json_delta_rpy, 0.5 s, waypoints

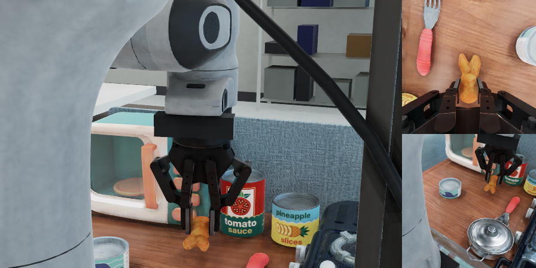R 339 -5 49, -1 1 -100, -25 97 1, 23. Camera -272 -252 332, 90 36 -24, 37 -93 0

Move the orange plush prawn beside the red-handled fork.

{"arm": {"position": {"x": 3.8, "y": -4.8, "z": -22.8}, "rotation": {"roll": -0.4, "pitch": -0.3, "yaw": 0.8}, "grip": 0.00}}
